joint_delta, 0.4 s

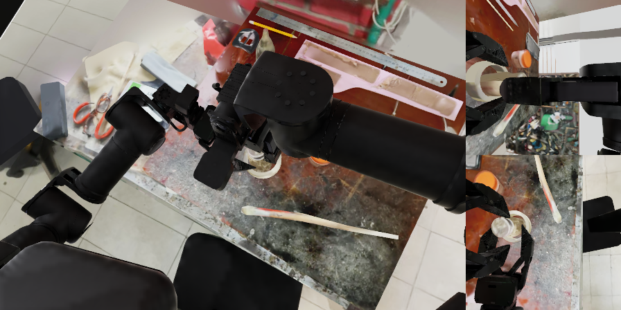R joints -99 -38 97 -117 -1 2 83, 370 -51 80, 0 0 -100, 22 97 0, 59. L joints -23 22 -29 -97 15 15 -77, 373 -70 48, -24 -94 -22, -97 25 -1, 64. Camera 192 -149 704, 24 21 -95, 27 -95 -14

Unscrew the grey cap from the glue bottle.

R498471501477500508501497 L504501502495500502505502
